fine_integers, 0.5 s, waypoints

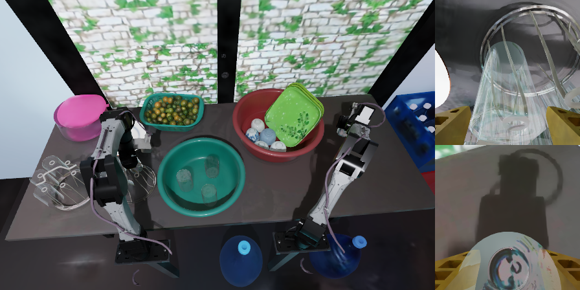R 525 -670 74, 69 -32 -65, -41 -91 1, 53. L 346 370 154, -7 18 -98, -94 -34 0, 69. Camera -197 4 995, 57 -1 -82, -6 -100 -3
52488,-67008,7407,26386,-5592,12047,5269,34567,37048,15439,-24741,17360,2407,6894

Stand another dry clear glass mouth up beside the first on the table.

52360,-67226,8947,26308,-5536,12150,8380,34742,36934,16210,-24543,17344,2326,1397
